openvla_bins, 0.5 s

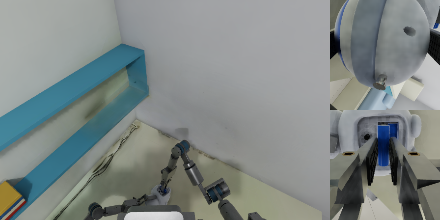R -8 518 1139, -20 81 55, 67 -30 68, 13. L -74 605 1125, 81 14 57, 38 -86 -33, 88. Camera 1299, 0 -69 -73

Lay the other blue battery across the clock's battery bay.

125 142 134 129 126 128 0 128 128 128 128 128 128 128
